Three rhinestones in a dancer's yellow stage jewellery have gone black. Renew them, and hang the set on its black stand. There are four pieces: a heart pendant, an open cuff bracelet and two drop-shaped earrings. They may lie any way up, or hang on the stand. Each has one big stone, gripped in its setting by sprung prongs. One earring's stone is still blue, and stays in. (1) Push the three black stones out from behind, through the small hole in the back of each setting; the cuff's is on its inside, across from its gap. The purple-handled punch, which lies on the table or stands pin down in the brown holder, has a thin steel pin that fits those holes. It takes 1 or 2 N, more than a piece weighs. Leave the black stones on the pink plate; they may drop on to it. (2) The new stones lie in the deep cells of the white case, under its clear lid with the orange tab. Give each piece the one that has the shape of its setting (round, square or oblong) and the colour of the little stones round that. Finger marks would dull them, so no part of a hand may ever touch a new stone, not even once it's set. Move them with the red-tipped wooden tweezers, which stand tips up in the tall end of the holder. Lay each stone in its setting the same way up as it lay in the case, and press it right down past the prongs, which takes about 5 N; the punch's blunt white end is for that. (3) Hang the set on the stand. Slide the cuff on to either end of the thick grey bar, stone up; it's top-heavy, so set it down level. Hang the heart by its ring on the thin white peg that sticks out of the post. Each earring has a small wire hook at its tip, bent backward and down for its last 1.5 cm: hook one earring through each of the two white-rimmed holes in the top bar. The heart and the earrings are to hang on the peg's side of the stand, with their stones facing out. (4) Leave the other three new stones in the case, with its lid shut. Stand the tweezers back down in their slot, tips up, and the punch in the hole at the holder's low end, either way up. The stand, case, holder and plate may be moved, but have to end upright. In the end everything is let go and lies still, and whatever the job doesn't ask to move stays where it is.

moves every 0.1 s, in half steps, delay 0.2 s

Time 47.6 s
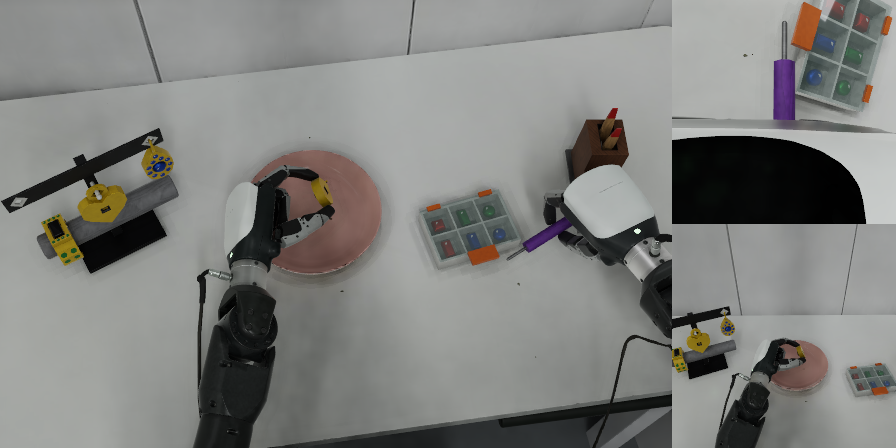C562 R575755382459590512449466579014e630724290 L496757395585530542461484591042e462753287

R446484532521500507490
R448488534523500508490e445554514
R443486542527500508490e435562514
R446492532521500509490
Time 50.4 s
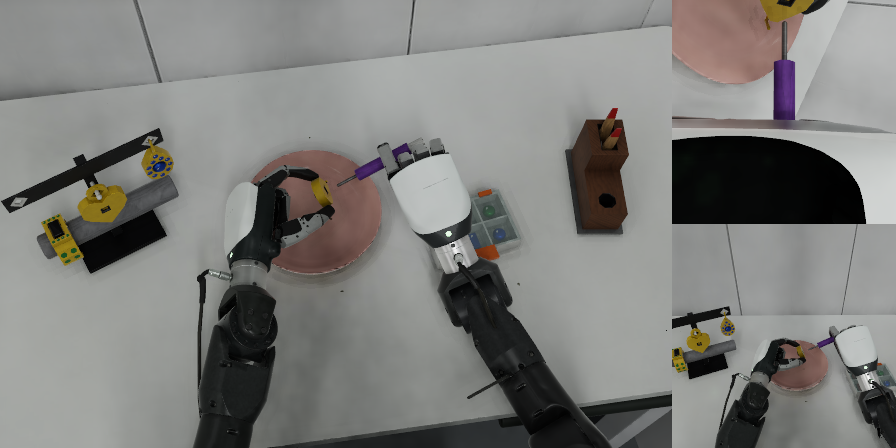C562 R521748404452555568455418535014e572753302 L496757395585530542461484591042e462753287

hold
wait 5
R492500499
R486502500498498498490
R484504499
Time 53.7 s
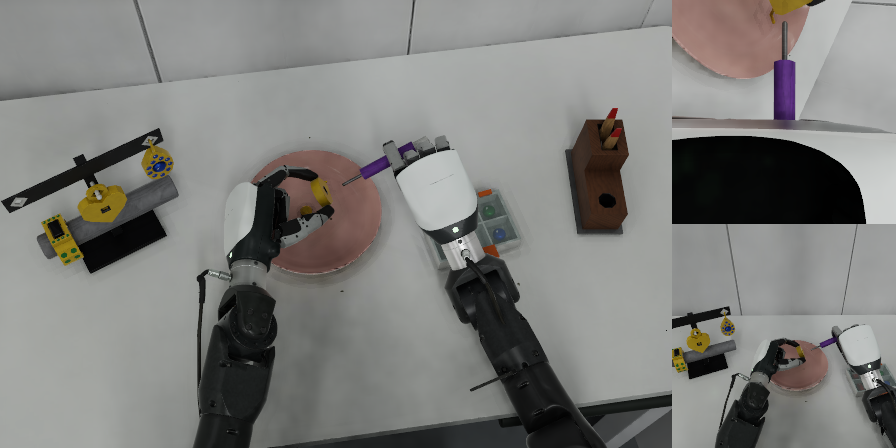C562 R525747406451557566454419536014e571753302 L496757396585530543460484590042e462753287

R500492502 L505480481508510530490
R498494502 L498488475507512533490
R498494502 L496494473506514537490
R496492501 L494494473506512537490e480504489
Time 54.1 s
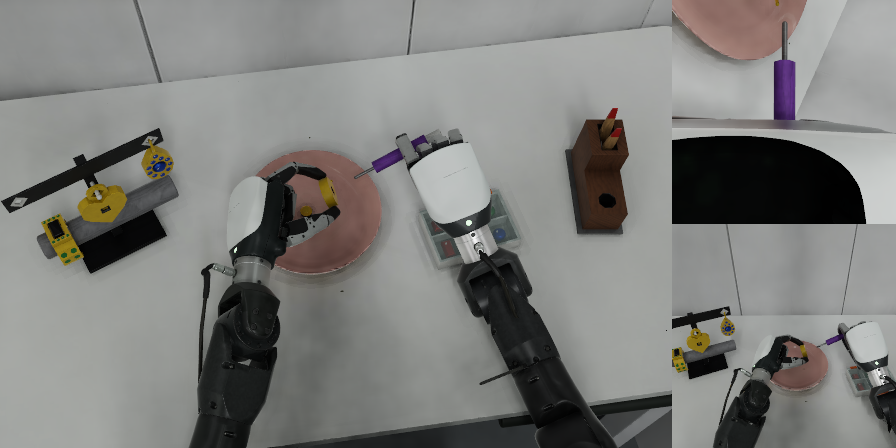C562 R528747407451557566454419536014e573752303 L499753392582542538470475592042e459753287

R496492499 L494492471508512538490e488506486
R496494501 L503492468507512533490
R496496501 L505494466507514533490
R498494502 L501496468507514535490
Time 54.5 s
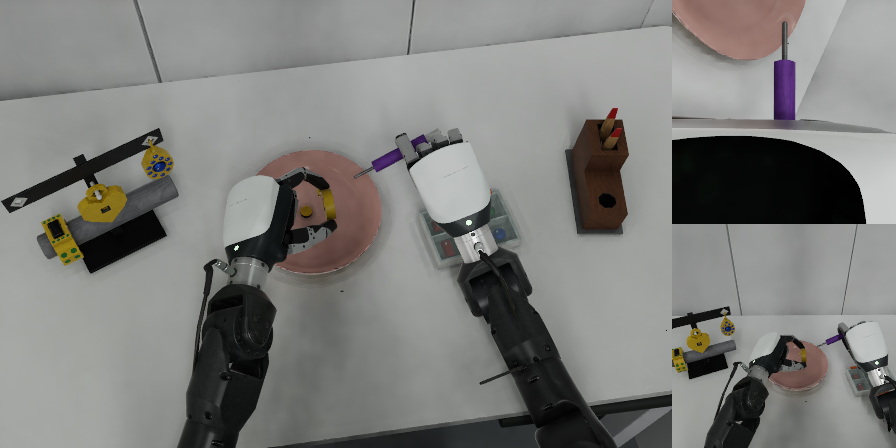C562 R527747407451557567454419536014e573752303 L499752387571561534487464593042e455753285

R498492500 L497498469508512538490e494504489
R498494500 L497496469508512538490e504506486
R496496501 L505496466507514531490
R496496501 L516498464507516533490
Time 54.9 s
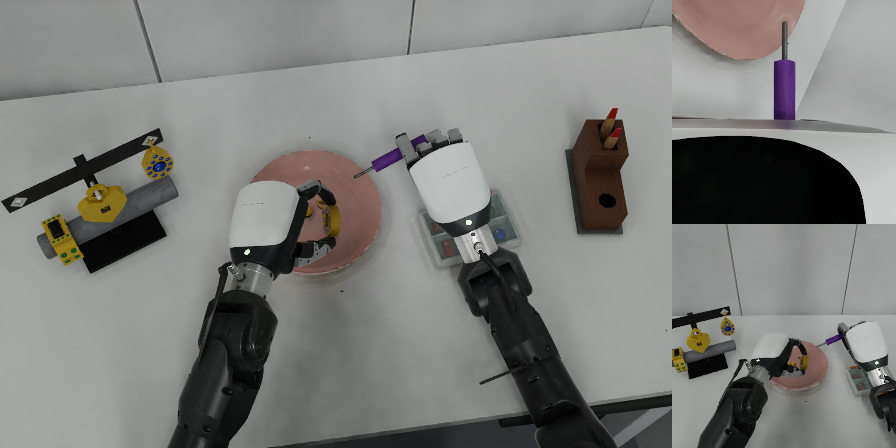C562 R527746407451557567454419536014e573752303 L498752381555577532505459591042e451753284

R498494502 L512500463507516535490e499504492
R498492500 L501500466509514536490e504506490
R498494500 L505498466509512534490
R498496502 L512504461507514533490
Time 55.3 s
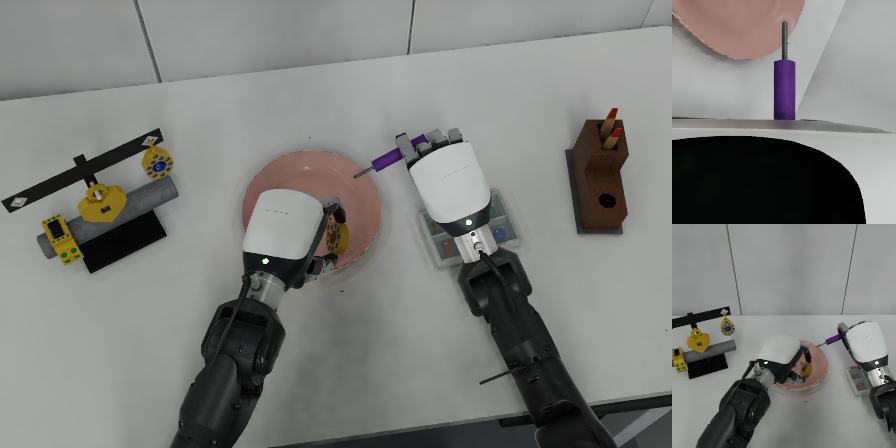C562 R527746407451556567454419535014e573752303 L500752375537587531525458587042e450753283

R496496501 L510504463507516535490
R496496499 L503506466508514538490e490498498
R498494500 L501506470508514538490e492500499
R498496502 L508508465507514535490
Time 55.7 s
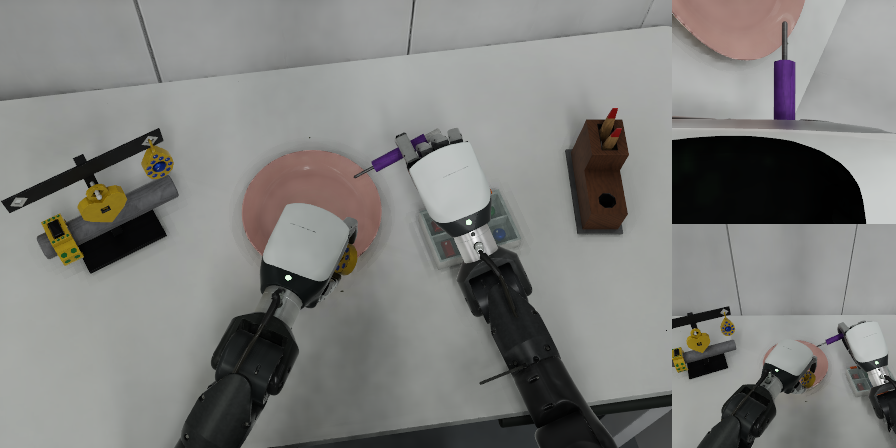C562 R527746407451556567454419535014e573752303 L502753368517593533543463582042e449753283

R498496502 L508512465509514536490
R498494500 L505510466509514536490
R498494500 L501514468507514535490
R498496502 L501514470508514538490
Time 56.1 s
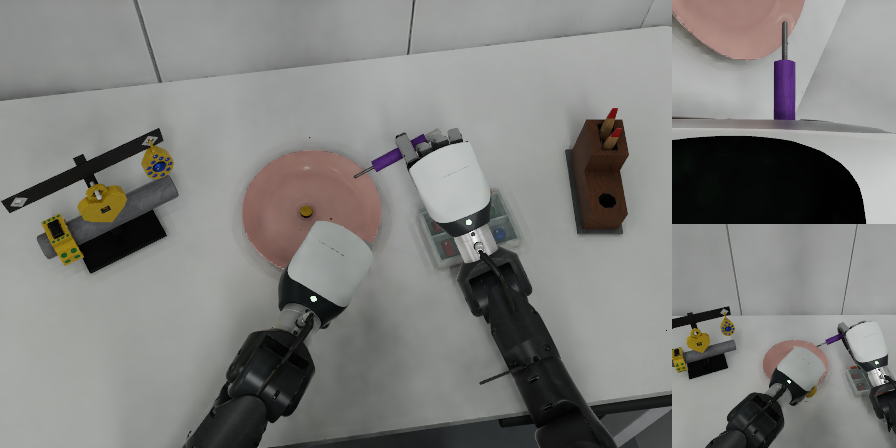C562 R527746407451556567454419535014e573752303 L504756361497593537559472576042e447753283

R496496499 L500516472508514538490
R496496499 L503520470509514536490
R498496502 L500522474508514538490
R498496502 L500524472508514538490
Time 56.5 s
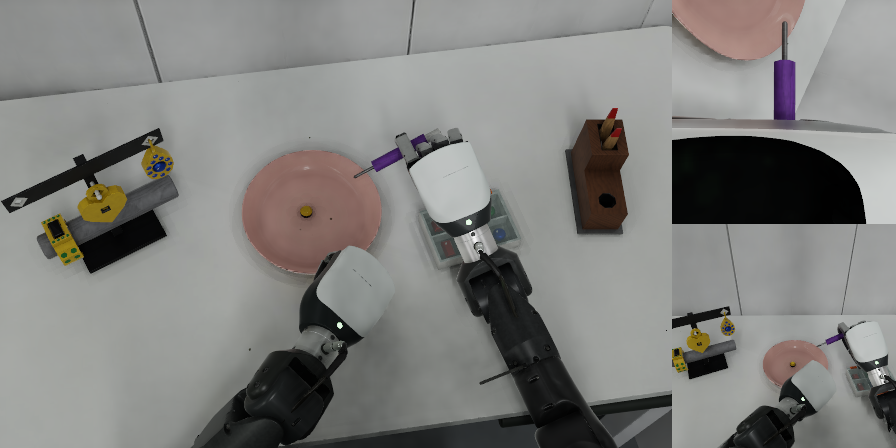C562 R527746407451556567454419535014e573752303 L505759355478587543571484569042e446752284

R498496500 L499526478507510531490
R496496499 L499532482504508523490e487492508
R498496502 L498538490502504514490e483494503
R498496502 L490542498501500508490
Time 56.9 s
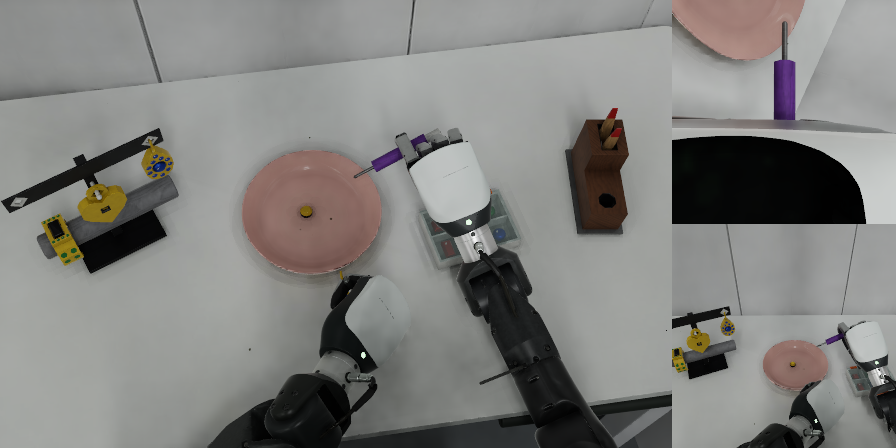C562 R527746407451556567454419535014e573752303 L506764350464579550579497562042e445752285

R498496500 L490534502
R496494499 L492528499
R498496502 L494522499
R498496502 L496518499
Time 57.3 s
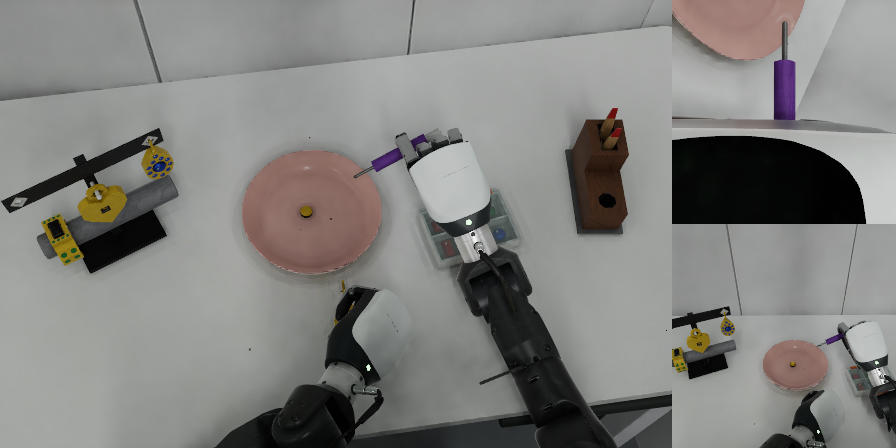C562 R527746407451556567454419535014e573752303 L506769350462577550579499561042e443752284

R498496500 L494512499500500500514
R498494500 L496508499500500500510
R498496502 L494504499500498500505
R496496501 L496504499
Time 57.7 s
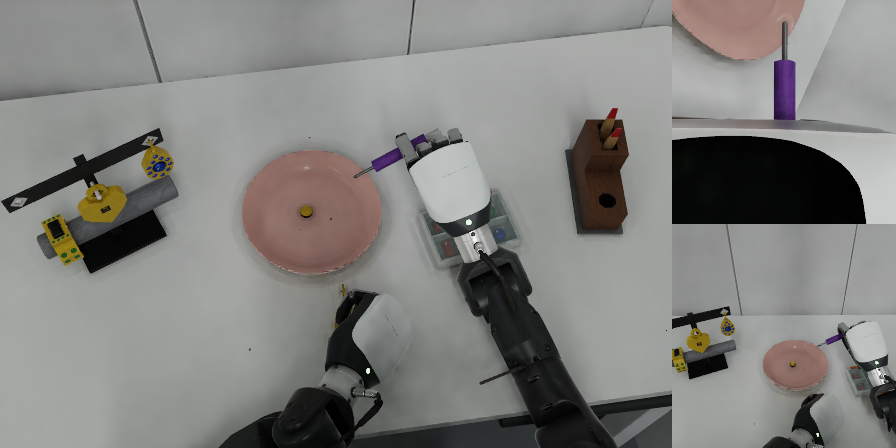C562 R527746407451556567454419535014e573752303 L506771350462577551579499561042e443752283

R496496499 L496504499
R498494500 L496502499
R498496502 L498502500500500500526
R498496502 L498502500500500500526
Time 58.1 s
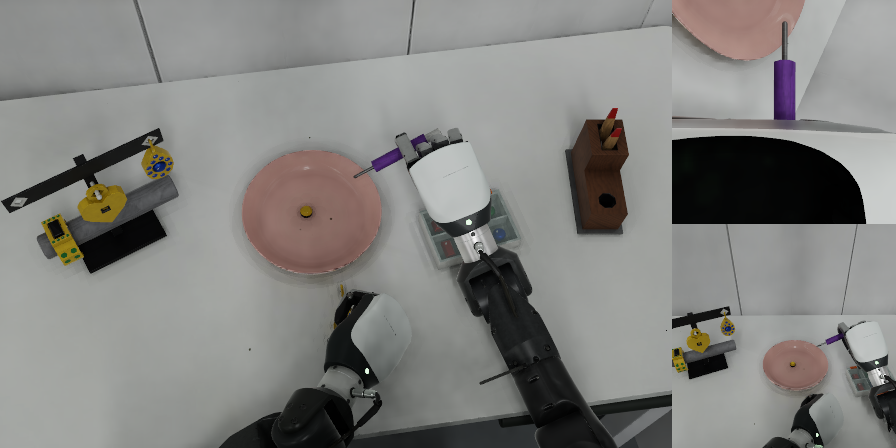C562 R527746407451556567454419535014e573752303 L505771350462577550579499562042e443752283

R498496500 L498502500500500500513
R498494500 L496502499500500502505
R496496501
R496496501
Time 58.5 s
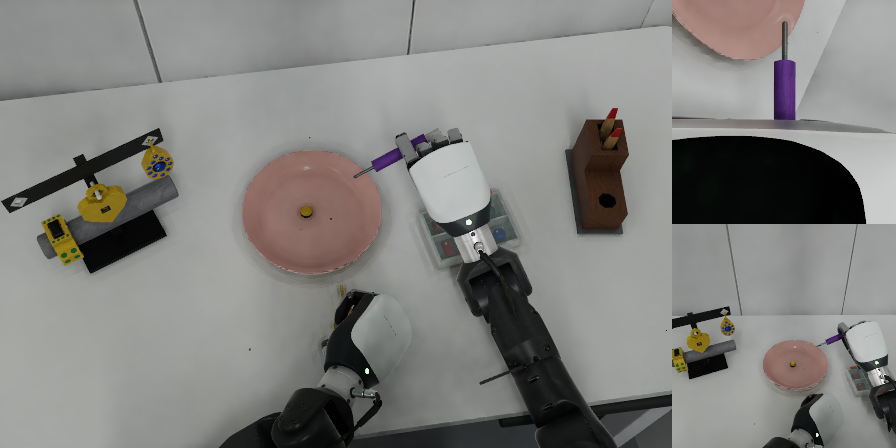C562 R527746407451556567454419535014e573752303 L505771350462577550579499562063e443752283

R498494500 L498482498
R498494500 L498464498
R498496502 L490450498501498496500
R498496502 L478448499501492492500
R498496500 L454460499502486488500
R498494500 L436472498501482484500
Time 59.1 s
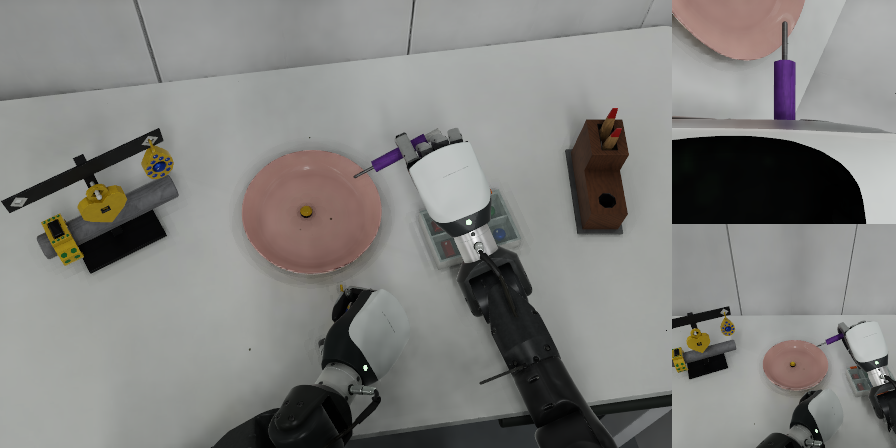C562 R527746407451556567454419535014e573752303 L503765349462579548577498564063e442751284

R498496502 L428482497498482486500
R498496502 L422488496498482486505
R496496499 L419488497499480484505
R496494499 L415488499499480484500
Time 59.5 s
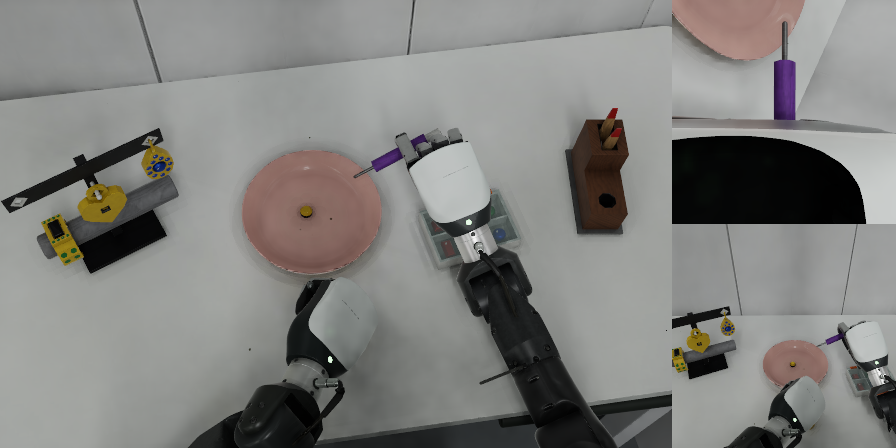C562 R527746407451556567454419535014e573752303 L492759349466583544569490572064e435750281

R498496502 L442492497500486490500
R498496502 L440492497502486490505e471500463
R498496500 L434488498501486484505
R498494500 L419486497501482482500
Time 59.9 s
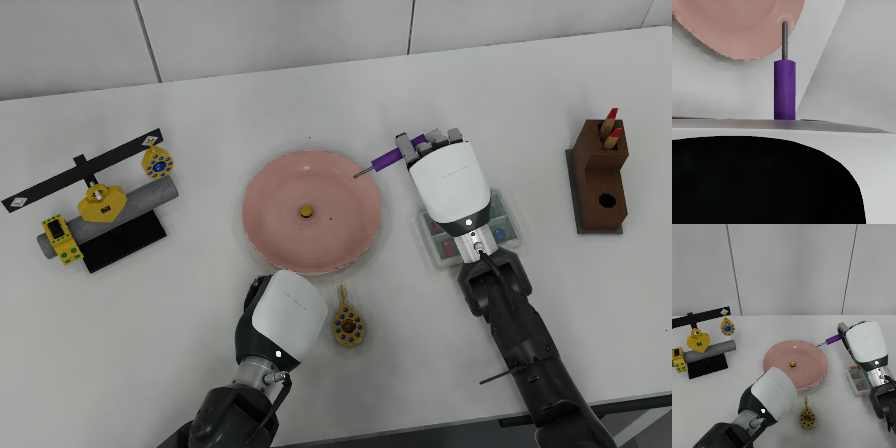C562 R527746407451556567454419535014e573752303 L480757349470586541560484578065e427749274

R498496500 L438492498502486490500
R498496502 L439494499502486490506
R496496501 L434492498501486484506
R496496499 L417486501503482482500
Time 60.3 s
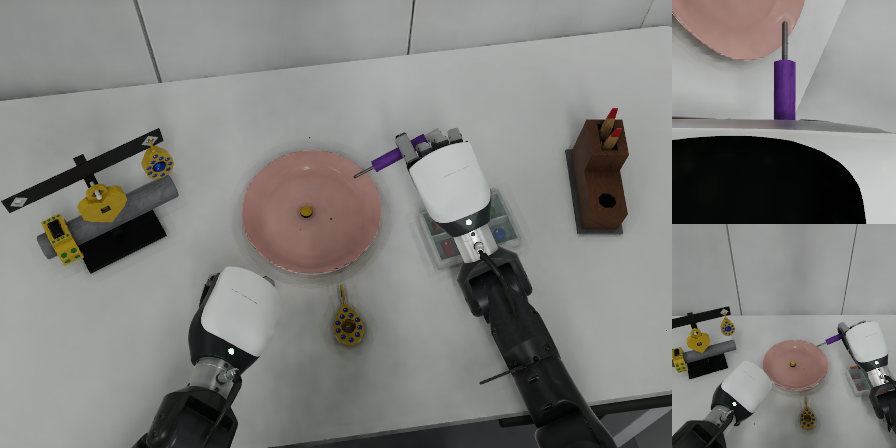C562 R527746407451556567454419535014e573752303 L469755350476589539550477583067e421748268

R498494500 L437492500502488490500e486500461
R498496502 L439496499500488490505e492502460
R498496502 L435496500501486482505
R498496500 L423494502501484480505
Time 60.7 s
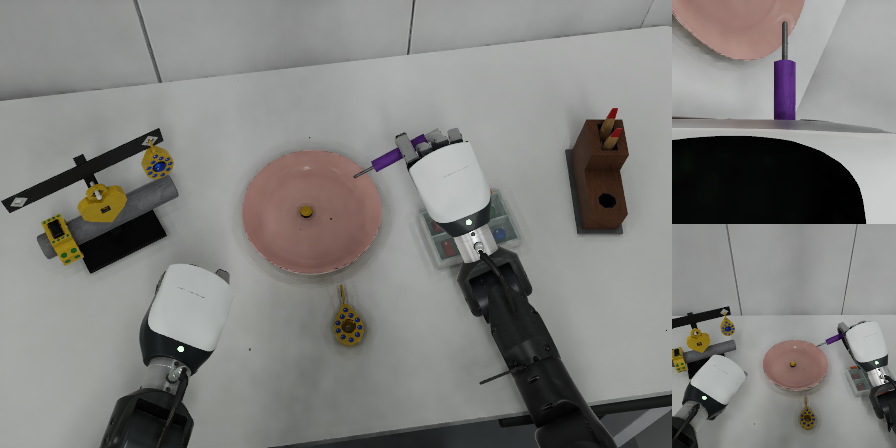C562 R527746407451556567454419535014e573752303 L456751350482590539540470587069e416746261

R496496499 L439498501502486490500
R496496501 L439498503502486490506e496500471
R498496502 L435496504501488480505e499502469
R498494500 L422494506501484478500
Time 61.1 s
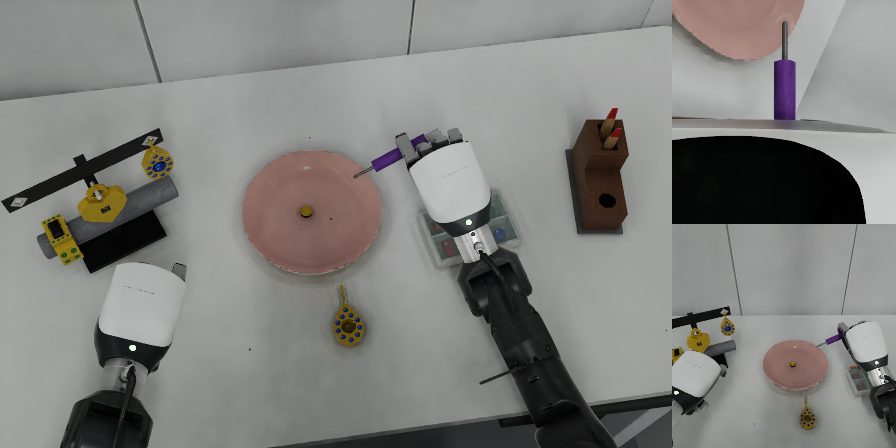C562 R527746407451556567454419535014e573752303 L445750351490592539529465589071e413745255

R498494500 L422498506501484480506
R498496502 L420500508501484478506
R498496502 L422500508501484480500
R498496500 L423502512501484480505
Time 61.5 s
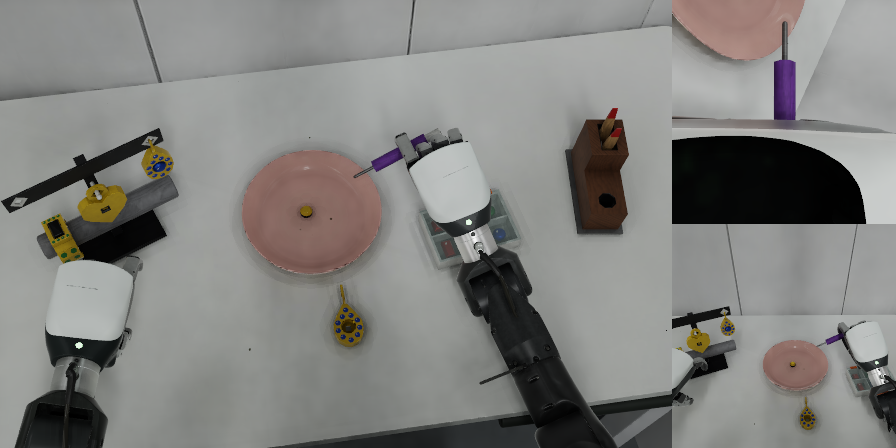C562 R527746407451556567454419535014e573752303 L432748353503591541513459590074e412745251

R496496499 L425502515502486476505
R498496502 L435502514501488480500
R498496502 L432506518499486480506
R498496500 L432506524500484472505
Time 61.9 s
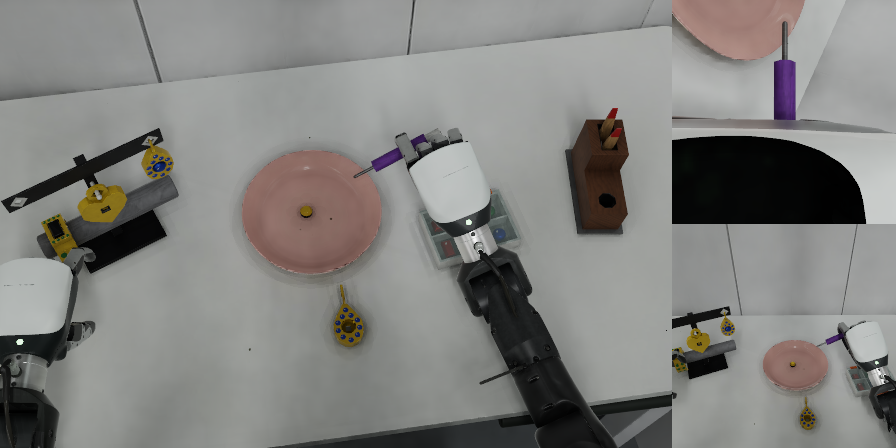C562 R527746407451556567454419535014e573752303 L419748356514589543498457590076e410743250

R498496500 L446502520501488480500
R498496502 L449506526501488480506
R498496502 L448510534499486469506
R498496500 L442518546497482465505
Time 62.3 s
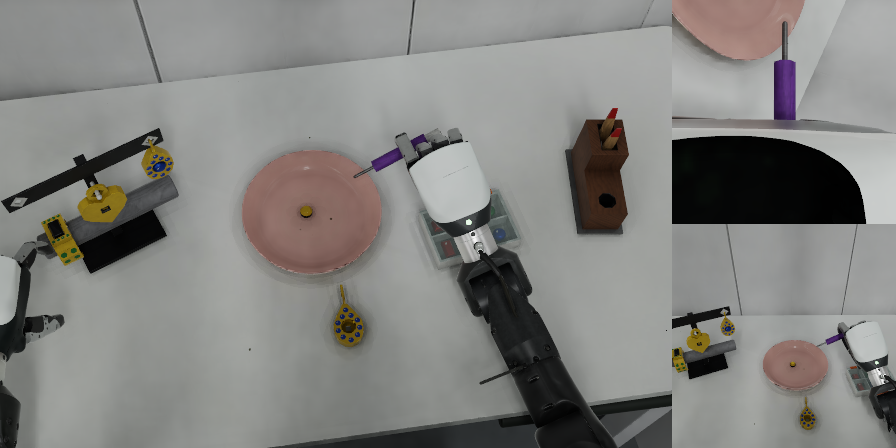C562 R527746407451556567454419535014e573752303 L409749359526586544484459590079e410743253

R498494500 L450522551497482465500
R498496500 L476514535497490477500
R496496501 L490514535497492481500
R496496501 L492516537497490479500
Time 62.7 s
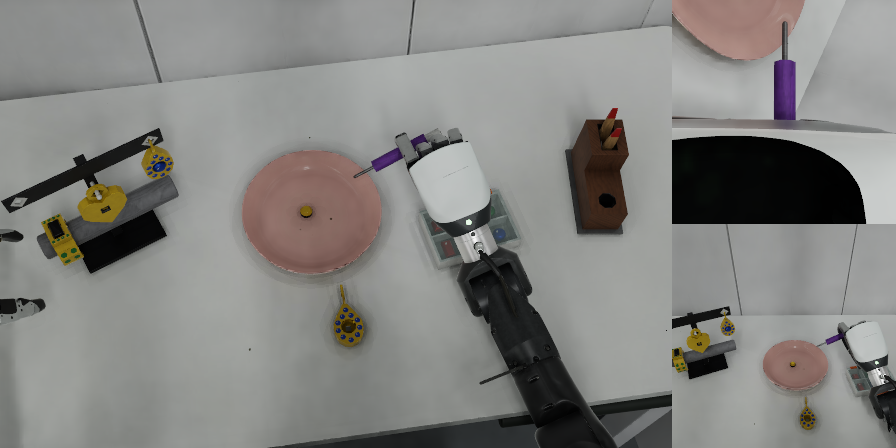C562 R527746407451556567454419535014e573752303 L398754366538581545466467588081e410742261

R498496500 L492522535495490479500
R498496500 L498516526496494485500
R498496502 L503512523498494490500
R498496502 L507510521498496490500
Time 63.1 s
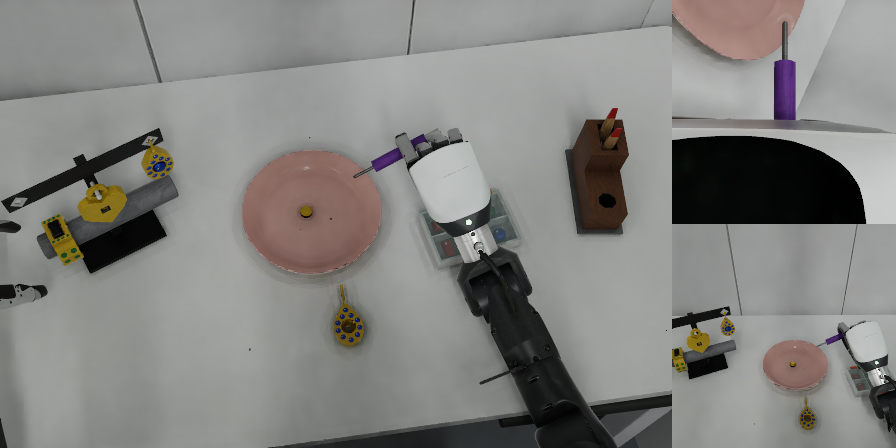C562 R527746407451556567454419535014e573752303 L397757372544578545458473587081e412742267

R498496500 L509510520497496491500
R498494500 L507510517499496494500
R498496502 L508510515499498494500
R496496501 L508512513497498493500
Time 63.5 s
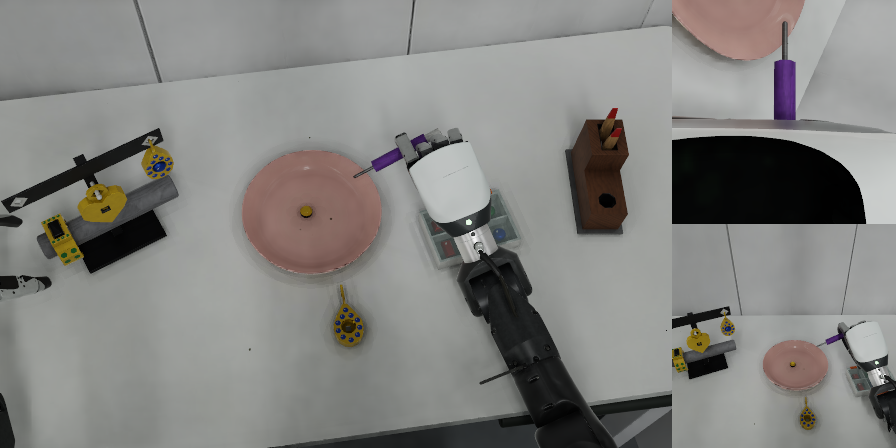C562 R527746407451556567454419535014e573752303 L397758375547576546454477586081e414742270

R496496499 L508508513499498494500
R498494500 L506504511
R498496502 L505504507
R498496502 L502502502
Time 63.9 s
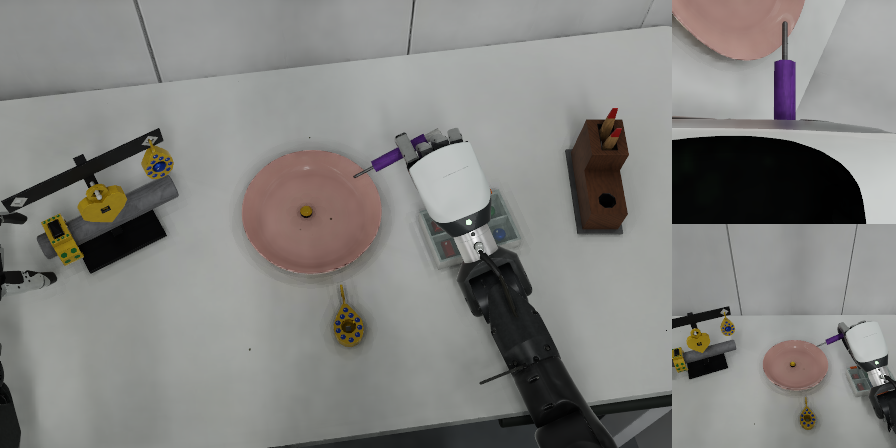C562 R527746407451556567454419535014e573752303 L398760377549575545452479585081e415742272

R498496500
R496494499
R498496502
R498496502
R498496500
R498494500
R498496502
R498496502
R496496499
R496496499
R498496502
R498496502
R498496500
R498496500
R498496502
R498496502
R498496500
R498494500
R498496502
R496496501
R496496499
R498494500
R498496502
R498496502 L511502508
R498496500 L520504513
R498494500 L524506514
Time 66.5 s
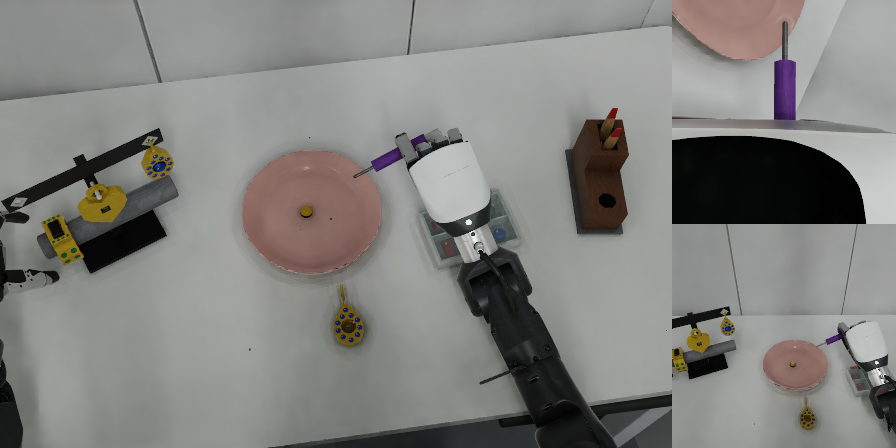C562 R527746407451556567454419535014e573752303 L399760378549574546452479585081e416743273

R498496502 L517504511
R498496502 L511502508
R498496500 L511502508500498502500
R496494499 L513502508
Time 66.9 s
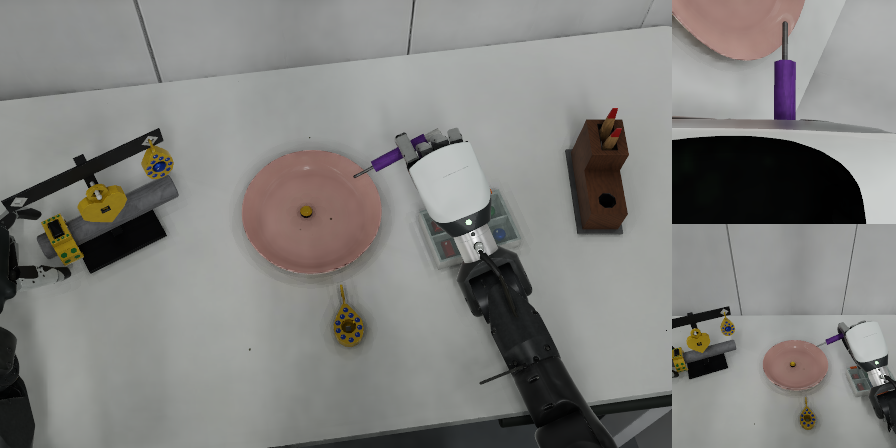C562 R527746407451556567454419535014e573752303 L402761380549574545452479585081e417743275

R496496501 L511500508
R498496502 L511500508
R498496502 L511500508
R498496500 L509502506e517506511
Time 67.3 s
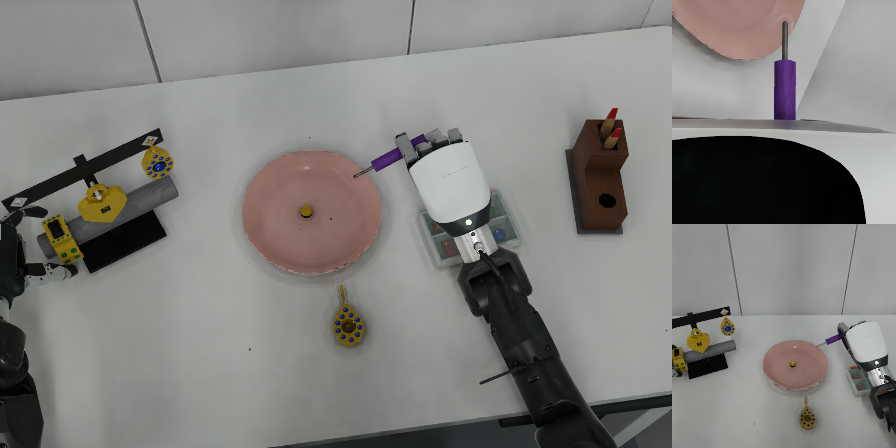C562 R527746407451556567454419535014e573752303 L404762381549574546452479585081e419744275

R498494500 L505498505500500502488e515506508
R498496502 L506498503500500500488
R498496502 L504498503
R498496500
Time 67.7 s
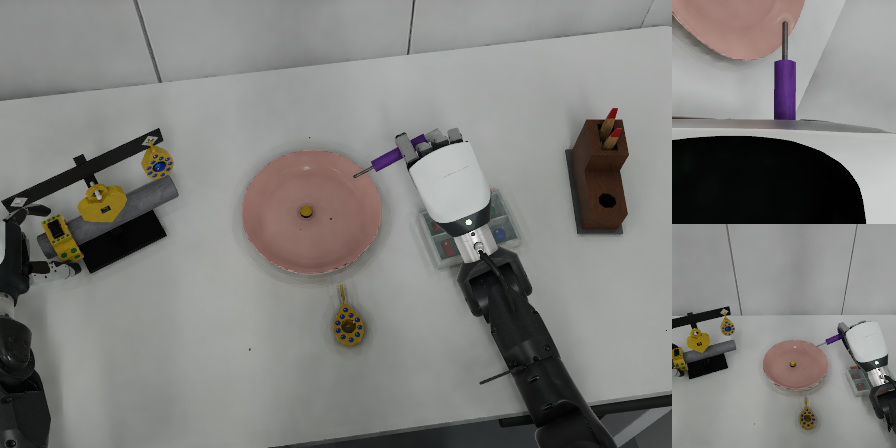C562 R527746407451556567454419535014e573752303 L405763382548575546451479585077e421745276

R496494499
R496496499
R498496502 L500498500500502500486
R498496502 L500498500500502500486
R498496502
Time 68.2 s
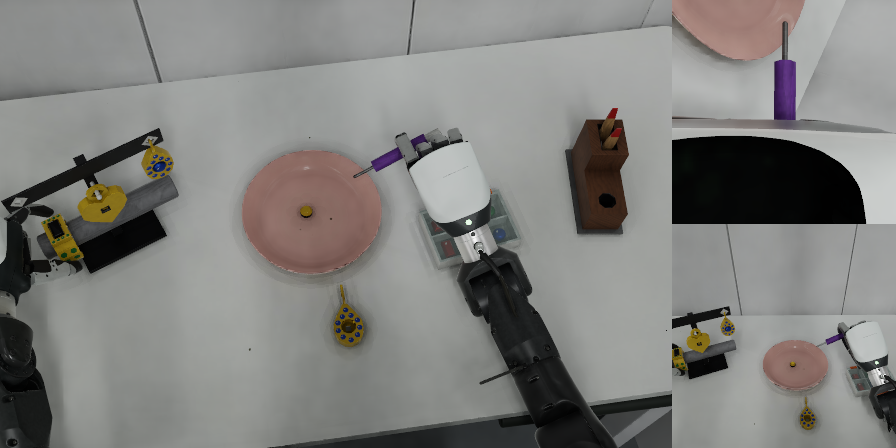C562 R527746407451556567454419535014e573752303 L405762382548575545452479585066e421745277

R498496500
R498494500
R498496500
R498496502 L500500500500500500485
R496496501 L500500500500500500485
R498496500 L500500500500500500486
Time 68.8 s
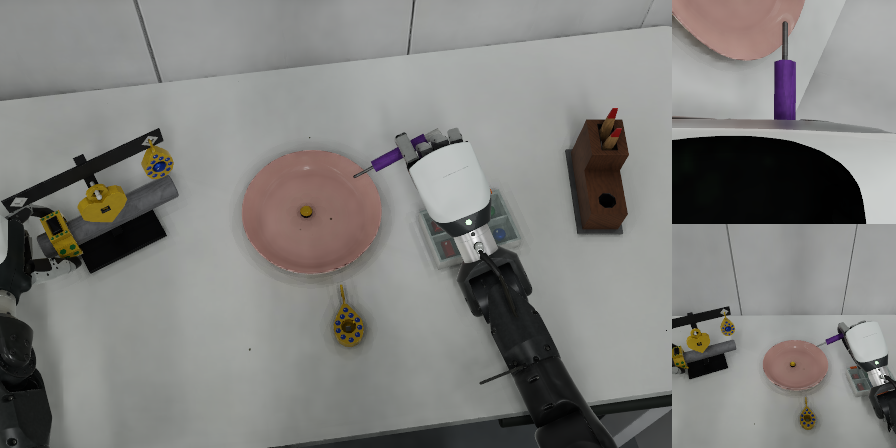C562 R527746407451556567454419535014e573752303 L406762382548575545452479585064e421745277

R498496500
R498496502
R498496502
R496496499
R496494499
R498496502
R498496502
R498496500
R498496500
R498496502
hold
R498496500
R498494502
R498496502
R498496500
R498496500
R496496501
R496496501
R498496500
R498496500
R498496502
R498496502
R498496500
R498496500
R498496502
R498496502
R498496500
R507494497491498507490 L501498496
R513492494482496513490 L499492494
R519488493479498517490 L499492492
R523492494479498517490 L500492490
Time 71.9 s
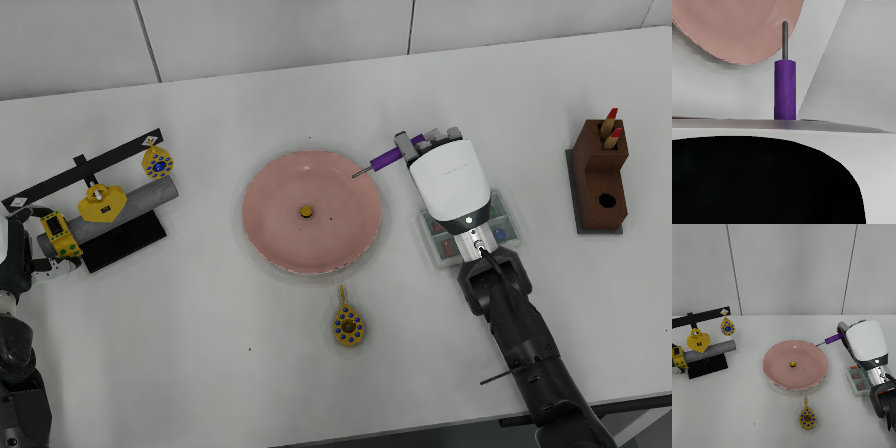C562 R527745407447558562457419540014e574752303 L406762382549575545453479586064e421745277

R520492491479498517490 L480496483
R519492493479498515490 L463498476
R513492496489498508490 L450500472e482494483
R507494497 L448504470e480494483
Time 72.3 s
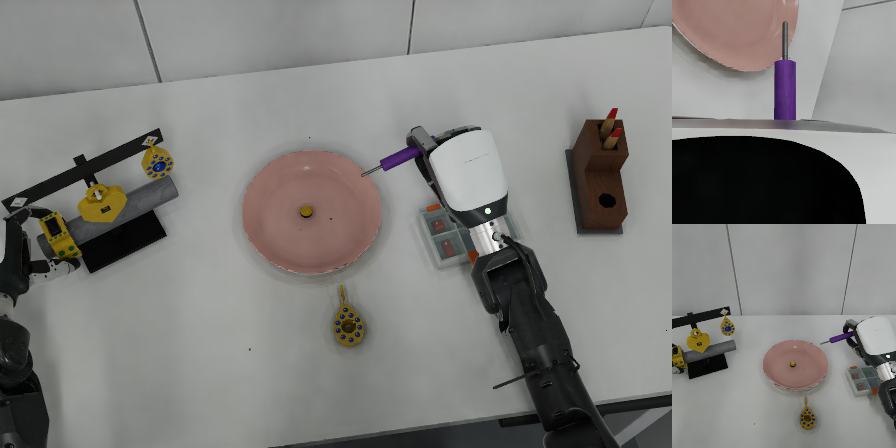C562 R531745405440561552467422553014e575753301 L404760380549574546453479586064e420745275

R500496498 L454502471
L456500471499500504490
L468492469504506515490
L481488469506510523490
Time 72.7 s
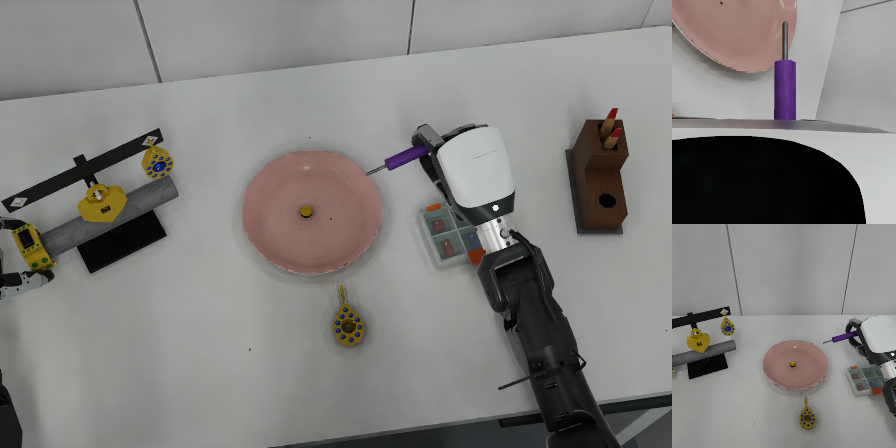C562 R532744405439561551467422554014e576753300 L396760375549574546453478586064e416744271

L491488468508512530490
Re512496504 L499486469511514534490
Re512496504 L507486471511516536490
L509488471511518534490
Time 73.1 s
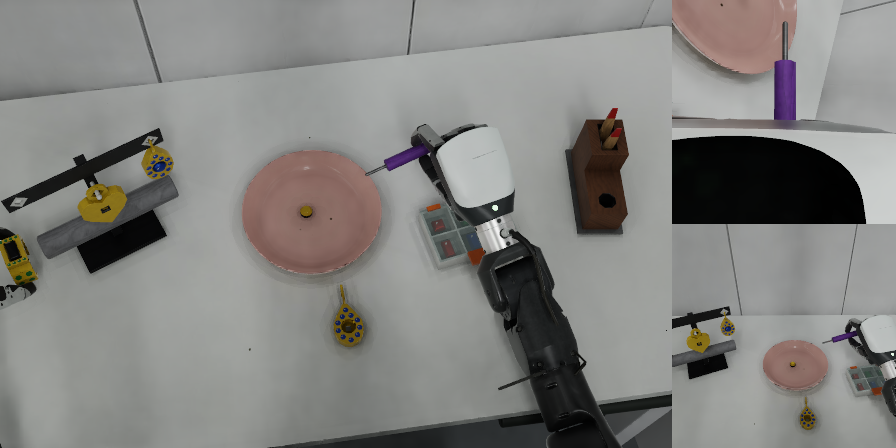C562 R532744405438560550467422554014e576753300 L394757370538579547465465587064e413743265

L510486473511518534490e467480454
L510486473511516536490e463474454
L508488473508516538490
L512486476509516536490
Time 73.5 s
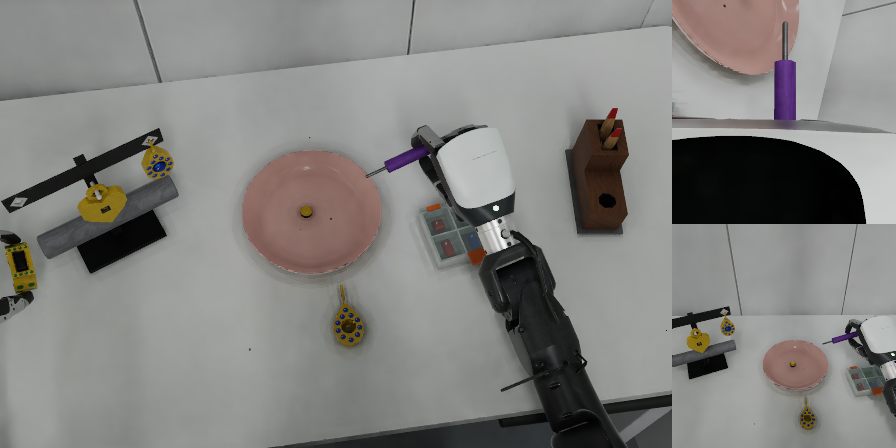C562 R532745405439561550467423554014e578753301 L397754366525583550486452586064e409741258

L518482478511518534490
L523482481511518534490e463464468
L527484484511516534490e458456469
L521484483510516538490
